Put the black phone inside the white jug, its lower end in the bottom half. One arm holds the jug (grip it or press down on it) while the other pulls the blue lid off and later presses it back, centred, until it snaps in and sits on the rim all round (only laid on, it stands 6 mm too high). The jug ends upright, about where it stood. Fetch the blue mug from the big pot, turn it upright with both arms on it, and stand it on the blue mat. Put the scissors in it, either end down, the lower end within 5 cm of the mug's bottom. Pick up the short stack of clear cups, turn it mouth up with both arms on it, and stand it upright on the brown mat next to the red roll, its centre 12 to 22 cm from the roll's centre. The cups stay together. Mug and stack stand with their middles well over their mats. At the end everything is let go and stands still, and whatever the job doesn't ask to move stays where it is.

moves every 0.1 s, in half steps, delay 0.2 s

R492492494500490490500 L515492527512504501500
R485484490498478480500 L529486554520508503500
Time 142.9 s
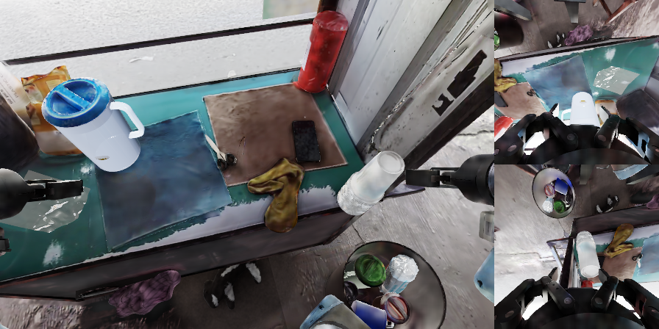C562 R591625305501588548400503497088 L410627299498587549400500496088

R472470481496460463500 L556474597538516507500
R466460478496448453500 L571466620548520507500
R461456475495440445500 L585458631558522507500
R461458475495440445500 L587456625561522507500
R463462476493440444500 L591452605561518507500
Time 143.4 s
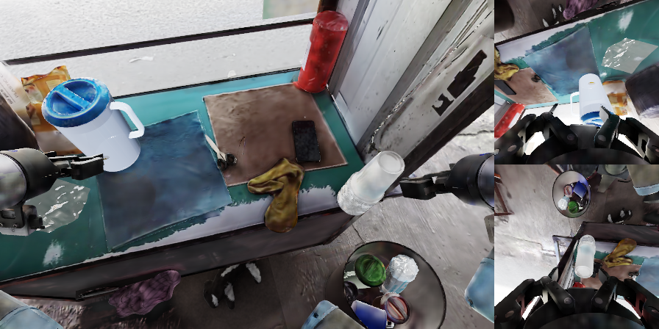C562 R586619301510587548410528468088 L422621319502570572400496507088

R463466479493440444500 L590452586560516504500
R467472484493440441500 L584450556558512497500
R468478485493442441500 L576454537557512496500
R473488489491444440500 L564458510555508492500
R475494493490444441500 L553464494554506489500
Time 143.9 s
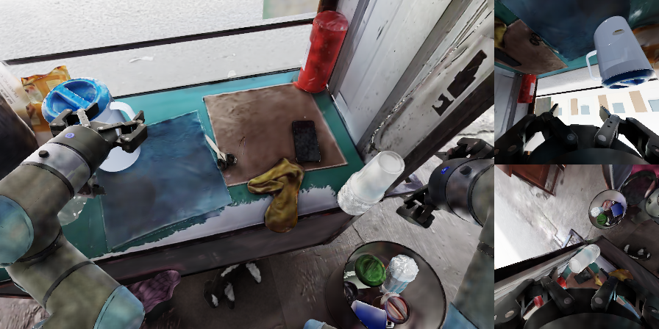C562 R578612297526582551454557432088 L441610336512529595402489515088

R480504500489444440500 L537474473551502484500
R483510502489446440500 L525480461549502483500
R487520507490448439500 L513486454542500482500
R490526510490448436500 L506490454538500481500
R496540518488450434500 L503496464527498485500
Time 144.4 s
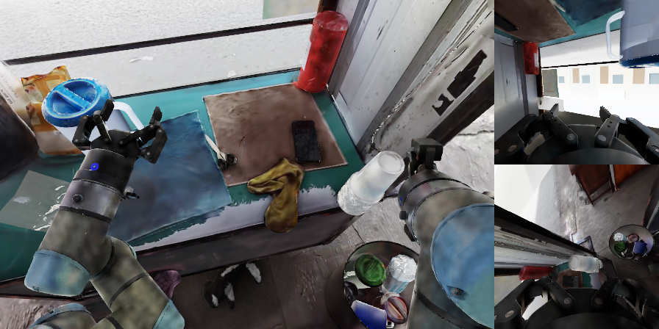C562 R573613297538571559514559420088 L449603331515488598401495514088

R500548520489452433500 L501498473519498489500
R503560528488456432500 L500500487508500496500
R506568531488456432500 L499500494
R508570532487460436500
R509568530489464440500
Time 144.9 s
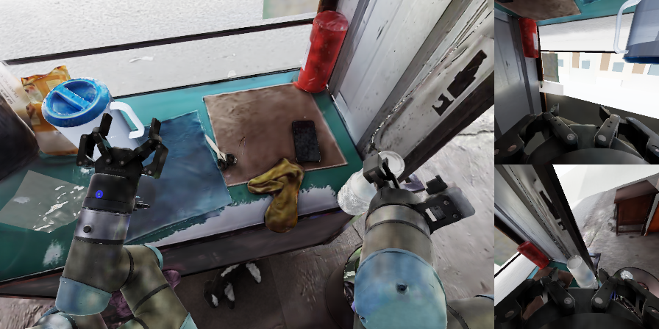C562 R573624302547554570567529432088 L449602325513474596401500514088

R509550525492474455500
R506538518495482468500
R504516508497492488500
R500510503498496493500
hold
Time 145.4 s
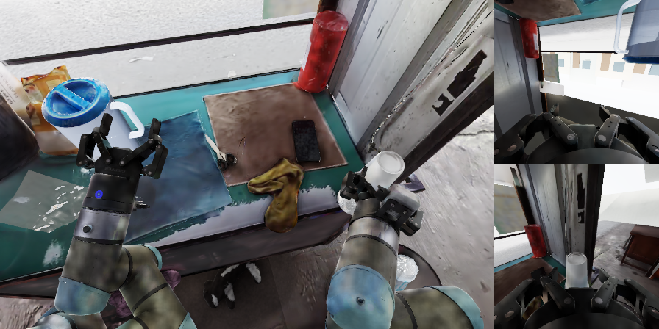C562 R575635307549542577584500446088 L449602325513474596401500514088

hold
hold
hold
R511514519
R524526537
R539540561
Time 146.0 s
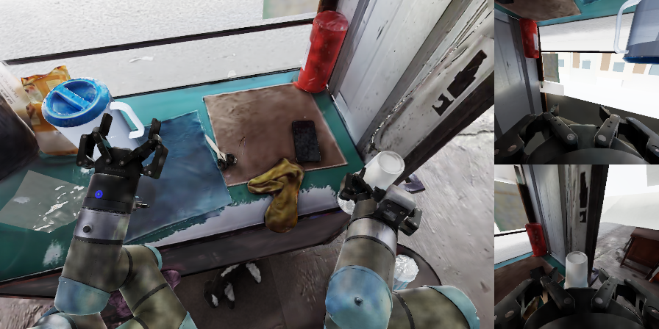C562 R575635307549542577584500446088 L449602325513474596401500514088

R544542567
R539536561
R530528546
R515512522
R507506511
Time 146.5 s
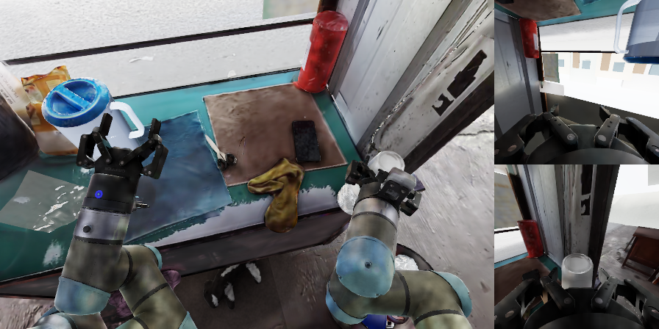C562 R583643320549542577584500446088 L449602325513474596401500514088

hold
hold
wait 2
R500498500500502500460
R500498500500502500460
R500498500500502500460
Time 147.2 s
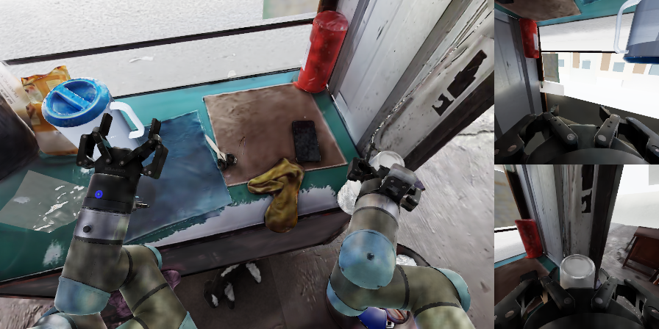C562 R584644321549542576584500446079 L449602325513474596401500514088

R500500500500500500460
R500500500500500500460
R500500500500500500460
R492474497500500500460
R485448496
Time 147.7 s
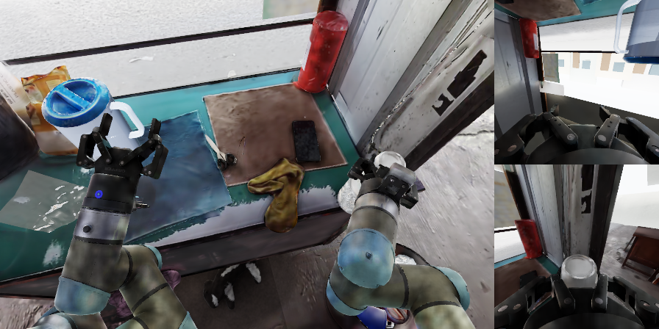C562 R584643321549542576584500446064 L449602325513474596401500514088

R461404505500496500490 L515500478502498501500
R442386515500494500490 L528502458503496500500
R408388542502484501490 L550502430507496501500
R393410561502480501490 L559502419507496501500
R378432580500474500490 L562502424507496501500
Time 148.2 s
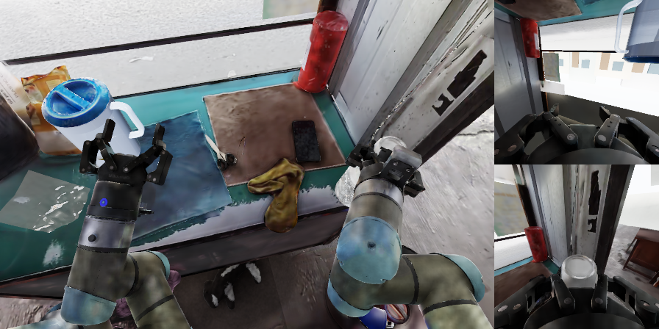C562 R572623325544542579587500451064 L454602317511471595401500511088

R376438580500474500490 L555504439504496501500
R376442580500474500490 L562504457507494501500
R374440582500474500490 L574504461509494502500
R374440582500474500490 L598504514510490500500
R374440582500474500490 L614504562510488500500
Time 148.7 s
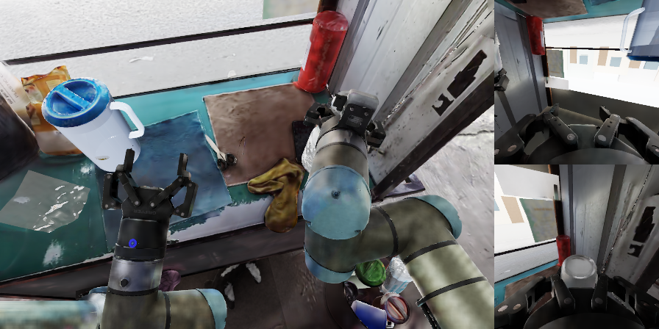C562 R547610341529542586595500467064 L467602305507466594400499507088

R374440582500474500490 L606506621510488500500
R374440582500474500490 L586504636508492499500
R374442582500474500490 L562504654506492499500
R374442579500474500490 L561504655506494499500
R386446573500476500490 L549504648504494501500
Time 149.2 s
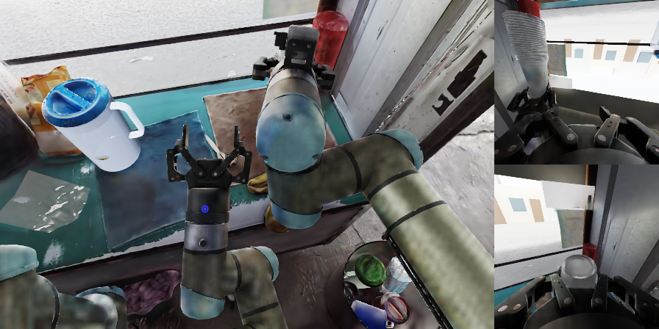C562 R519597360511542590599501487064 L488603328500460592400500500088

R394450567500478500490 L545506637503496500500
R423464549500484500490 L530504600
R442474535500488500490 L523504574501496498500
R475490516500494500490 L511502534
R487496507 L506502515
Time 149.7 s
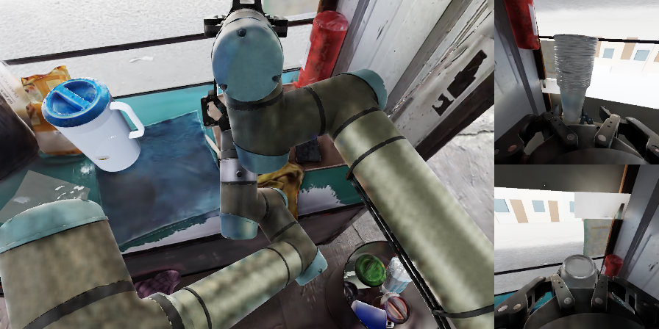C562 R499587373498542591600501502064 L497603355497458591400500496088

hold
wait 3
L500492523500502503500
L498482544499502504500
L496470573
L498466580
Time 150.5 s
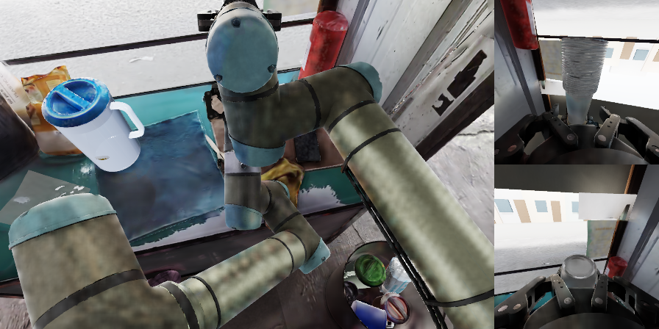C562 R497587374496542591600501504064 L497601362497458591400499496088

L497470572
L499478553
L499492527
L500498513
hold
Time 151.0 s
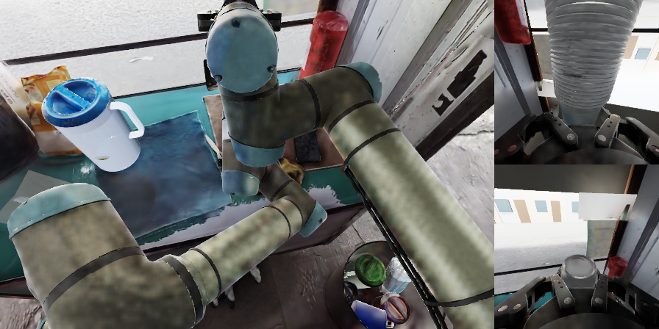C562 R497587374496542591600501504064 L497596374497458591400499496088

hold
hold
L502500501500500503460
R500498500 L502500501500500503460
L502500501502500501460
L502500501500500500460
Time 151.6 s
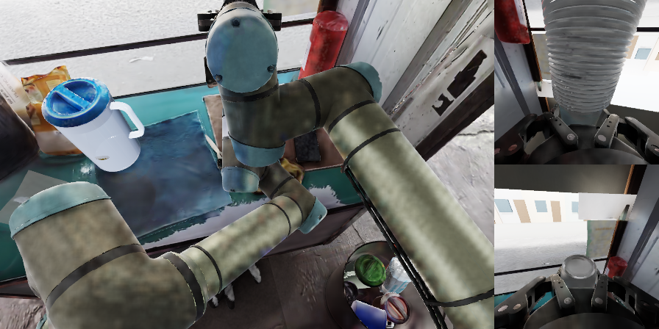C562 R497586374497542591600501503064 L496596374497458591400498496079

R499502502499500504490 L500500500501500506460
R499502502500500510490 L499500502499500512460
R500502503499498527490 L493500502499500527460
R502502504499498540490 L492498504497500539490
R501502506497498559490 L483496505497500559490
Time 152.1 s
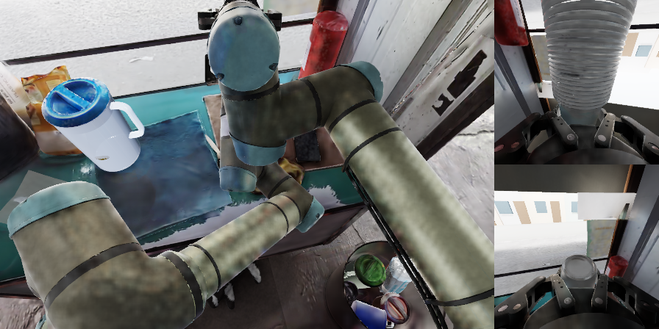C562 R497587375492542590599510503064 L496597375501458591401488496078

R499502507498500570490 L481494508497500572490
R500506510496500586490 L478492508498502587490
R500510510496500596490 L477492510496502596490
R497514510495498603490 L475490509495500600490
R494516511495498603490 L475490509496500602490
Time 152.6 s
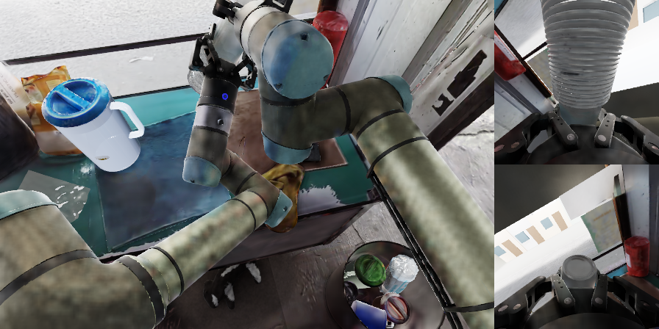C562 R498588377472534590580560502064 L491596377522467592421438497078

R489520511496498602490 L477490510496500602490
R486522512496498602490 L479490511495502603490
R483524512496500602490 L481490511495502603490
R480522512495498603490 L483490512495502603490
R474524510495498603490 L484492510496500602490
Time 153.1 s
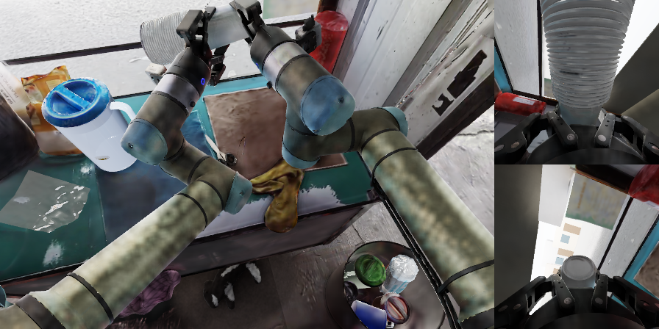C562 R496592380455505589512599501064 L485594380538496592490401500078

R471522511495498603490 L486492512496500602490
R467520510496500602490 L486492512496500602490
R464516510496500602490 L487492513495502603490
R461514510498500603490 L489494511494500602490
R460512509498500603490 L490496513494500602490
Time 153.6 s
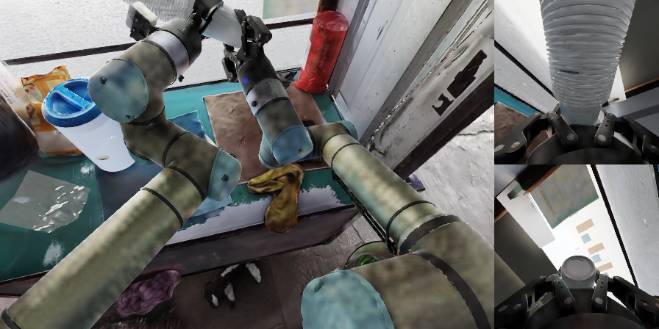C562 R489598384466472590431572497064 L481591383526529592570429503078

R463508509497500594490 L493496509495500593490
R464506507497500584490 L493500509496500586490
R469502506498498567490 L494502508497500569490
R475502506499500556490 L497502508497500556490
R485500503500500536490 L499504504497500536490
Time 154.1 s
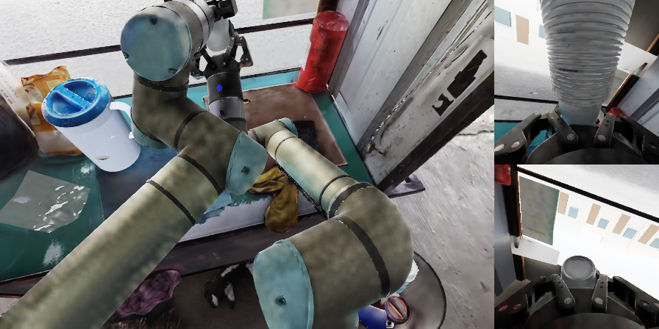C562 R481600386489458590402518496064 L479590385503541591599484504077

R490498503499500524490 L499502504499500524490
R496498499500500510490 L502502501500500510490
hold
hold
hold
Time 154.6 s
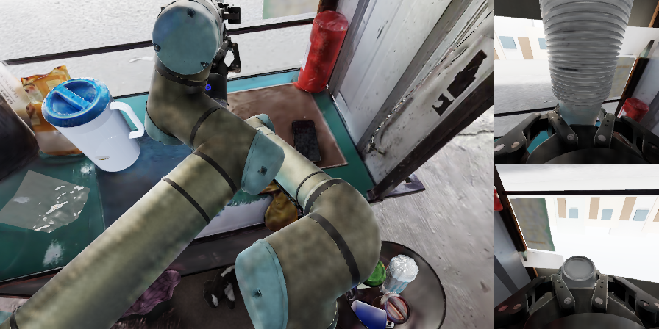C562 R479600386496458591400500496064 L479591386495542591600502504077

hold
R500498500500500500524
R500498500500500500524
R501510473500500500524
R502524446500500500519
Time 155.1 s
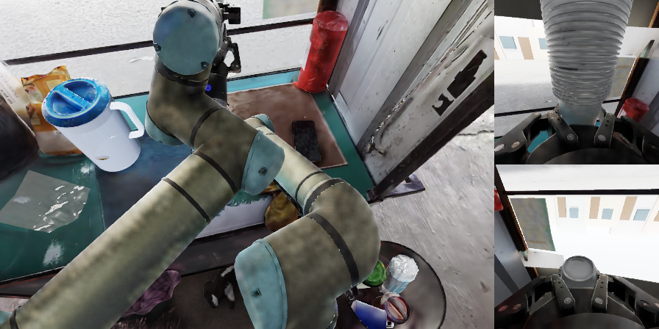C562 R479600386496457590400500496076 L479591386495542591600502504077

R511548402497502500505
R518560380
R552572373486510499500
R579574384476518499500
R611574401464526500500
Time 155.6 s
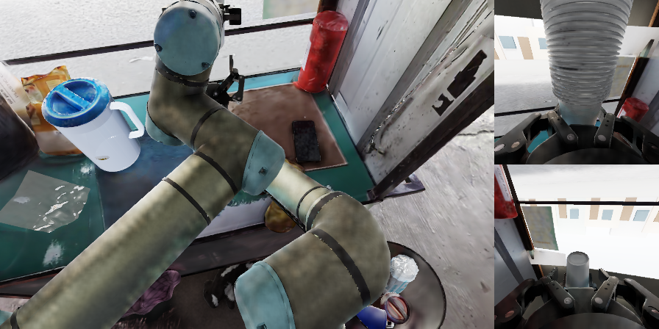C562 R482611366498459591400500497088 L479591386495542591600502504077

R619574410462528500500
R627574419459530501500
R627574419459530501500
R627576419461530505500
R627578419462532506500
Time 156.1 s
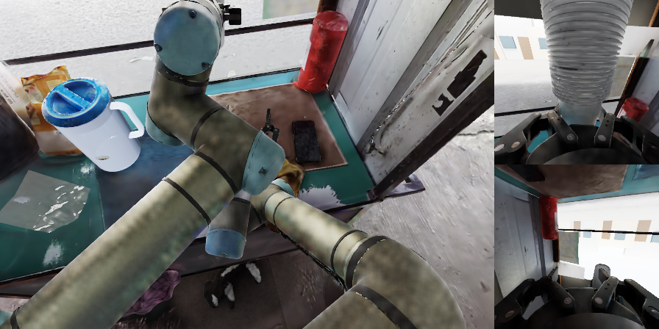C562 R508627345518488598402502519088 L479591386495542591600502504077

R627582419461532510500 L508510503500506500490
R626584418463534512500 L518520506500510500490
R624586420464534517500 L530538514500516500490
R622588420465534518500 L539548518500518500490
R623590421465536521500 L550562521500524500490
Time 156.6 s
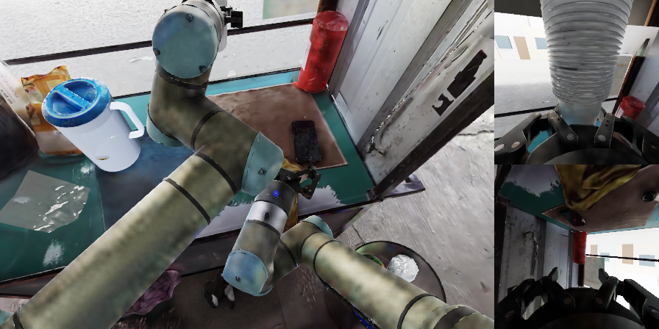C562 R536646327541519589409504541088 L482594387500542591600502499077

R622594420467536522500 L557566522500528500490
R617596422469536524500 L560572524500532500490
R616598421472536526500 L561574525502532501490
R615598422473538527500 L561576525503532500490
R615600422474538530500 L561576525501530498490
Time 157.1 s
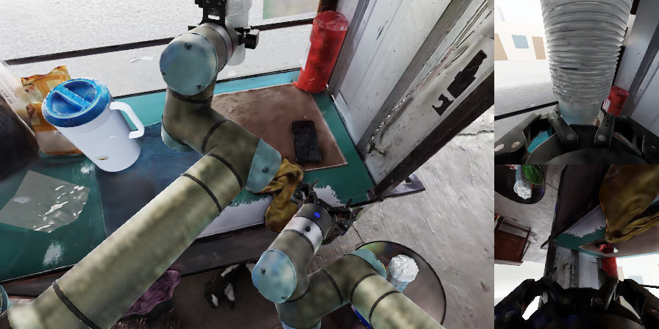C562 R562667309557548567423502564088 L495608392520542589597501477077

R612602423474538530500 L561574525501530498490
R610604421475538531500 L561574525500530500490
R609606423478540531500 L561572525500532500490
R609608423481542534500 L561572525500532500490
R606610423483542535500 L561572525501532498490
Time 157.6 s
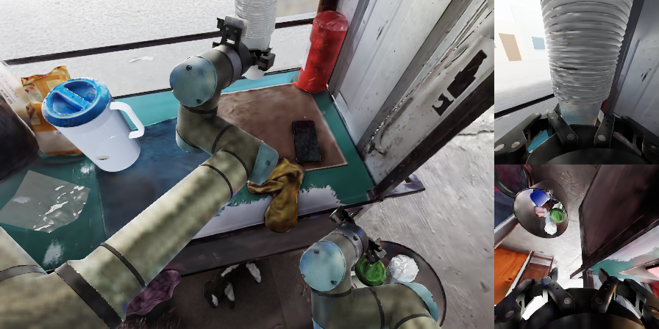C562 R587689292558572538445500583088 L509625397541541582589501455077

R605610425483542535500 L563572524503530500490
R602612425484540536500 L560572524501530498490
R601612427486542534500 L560572524500530500490
R599614426487542536500 L559572526501532498490
R598616427490542535500 L561572525503532500490
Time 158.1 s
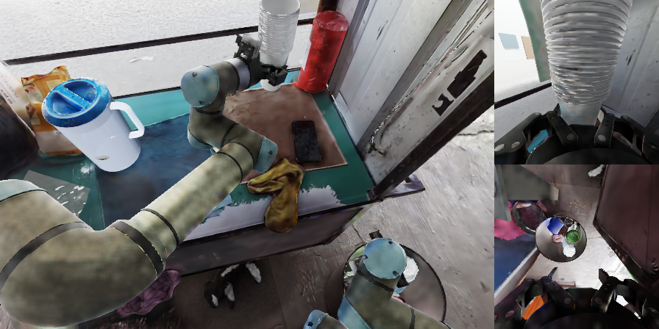C562 R611713276543589512474500597088 L523641402560540569575501434077

R597618429492542537500 L558574523501530498490
R594618429492542537500 L557574522500528500490
R593616431492542537500 L544570519500522500490
R593616431494544536500 L534568514502518501490
R588622434497542533500 L518560509500510500490
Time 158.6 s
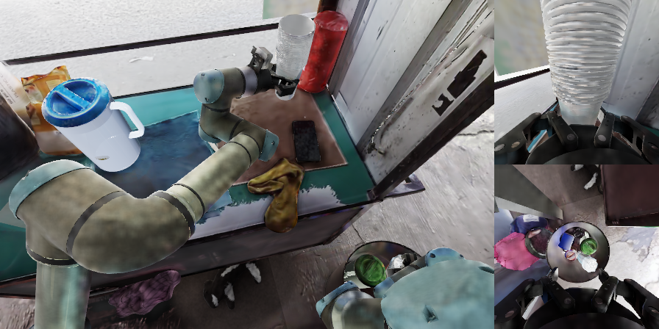C562 R635742259515599493509505599088 L537658407575539553557501418077

R581628439496538530500 L512556507500508500490
R568640446497530526500 L505546507
R558646452497526523500 L502542504
R538656461498518516500 L500536503
R528658468499514512500 L499538502
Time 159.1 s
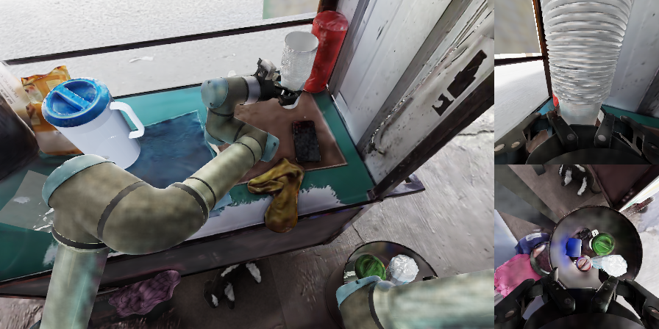C562 R652772247493599490533512594088 L540669408578539550553501415077

R513664477498506506500 L499534502
R508664481 L497530500
R501652486 L499518502
R500640484 L499510502
R500602487 L499504502
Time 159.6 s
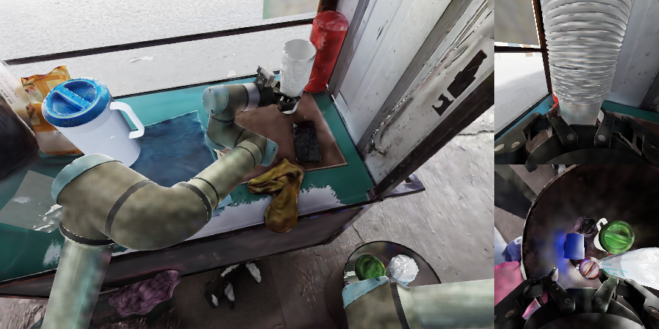C562 R656804243489599490536514592088 L540674408578539550553501415077

R499578489
R499536494
R498518496
hold
hold
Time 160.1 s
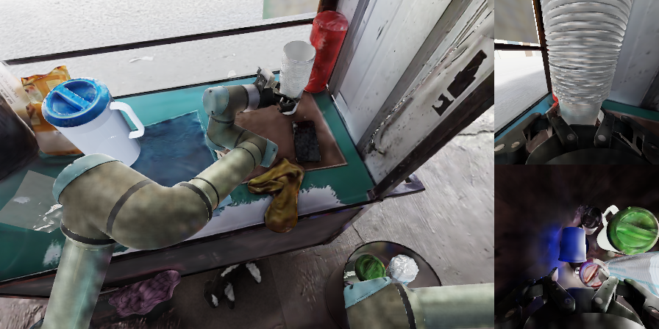C562 R656820241489599490536514592088 L540675408578539550553501415077

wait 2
R505528497500502500472 L500500500500500500514
R514556496500504500472 L500498500500500500511
R522592495500504500473 L500498500500500500511
R522604495500504500489 L500500500500500500506
R515604497 L481490488
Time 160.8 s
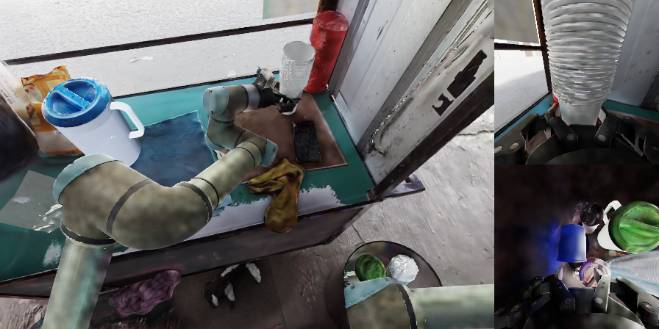C562 R659828241489599490538514592059 L540675408578539550553501415088

R507594498 L463482476
R492566504 L438466459
R481546508502500501500 L429454454
R472508513505500507500 L424432451
R470488515510500510500 L427416453
